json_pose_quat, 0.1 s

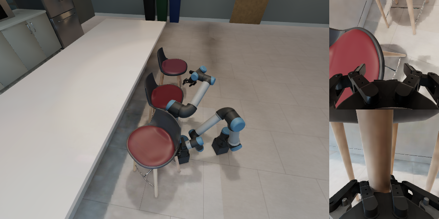R -121 421 449, 11 91 -39, 99 -12 -2, 15. L 502 68 674, 34 40 -85, 1 -90 -43, 85. Camera -834 661 1746, 68 -17 -71, -25 -97 0
{"right": {"position": [-0.121, 0.421, 0.449], "rotation": [0.370, -0.629, -0.549, -0.409], "gripper": 0.015}, "left": {"position": [0.502, 0.068, 0.674], "rotation": [0.216, -0.961, 0.034, -0.168], "gripper": 0.085}}

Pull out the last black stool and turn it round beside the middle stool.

{"right": {"position": [-0.119, 0.421, 0.448], "rotation": [0.368, -0.630, -0.549, -0.409], "gripper": 0.014}, "left": {"rotation": [0.216, -0.961, 0.033, -0.168]}}
